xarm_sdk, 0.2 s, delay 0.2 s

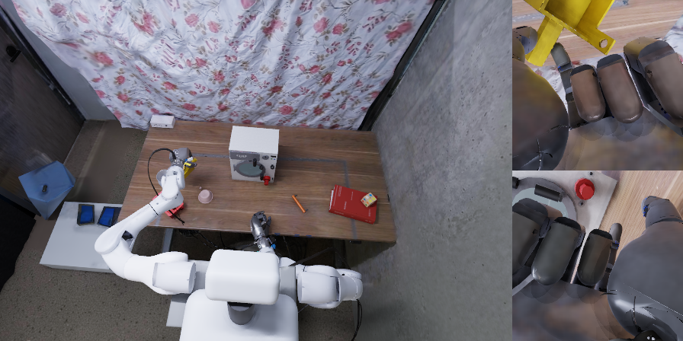R 411 -65 40, 83 -53 -17, -55 -80 -22, 31, tips -63 -141 232, -63 -183 231, -25 -141 141, -5 -144 132, 11 -151 128. L 608 329 207, 20 -14 -97, 77 63 7, 15, tips -67 151 213, -68 179 218, -35 149 126, -21 153 116, -2 162 108. Camera -126 -21 1383, 52 2 -86, 7 -100 2
right.set_servo_cartesian([410.8, -65.0, 40.2, -127.0, -74.0, -86.4])
right.set_gripper_position(280)
right.move_thumb(-63.2, -141.3, 232.1)
right.move_index(-62.9, -182.6, 230.7)
right.move_middle(-24.7, -141.5, 141.1)
right.move_ring(-5.1, -143.5, 131.5)
right.move_little(10.8, -151.3, 128.2)
left.set_servo_cartesian([608.4, 329.1, 207.5, 176.1, 13.6, 128.5])
left.set_gripper_position(135)
left.move_thumb(-66.7, 151.3, 213.4)
left.move_index(-68.3, 178.8, 217.8)
left.move_middle(-34.8, 149.2, 125.5)
left.move_ring(-21.5, 153.5, 116.2)
left.move_little(-2.5, 162.2, 108.4)

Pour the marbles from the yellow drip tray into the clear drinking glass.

right.set_servo_cartesian([411.0, -65.1, 40.3, -127.1, -74.0, -86.2])
right.set_gripper_position(271)
right.move_thumb(-63.4, -141.1, 232.2)
right.move_index(-62.7, -182.2, 230.6)
left.set_servo_cartesian([571.7, 225.6, 172.8, 171.3, 3.1, 117.5])
left.set_gripper_position(0)
left.move_thumb(-66.6, 151.2, 213.5)
left.move_index(-68.2, 178.7, 217.8)
left.move_middle(-34.9, 149.2, 125.4)
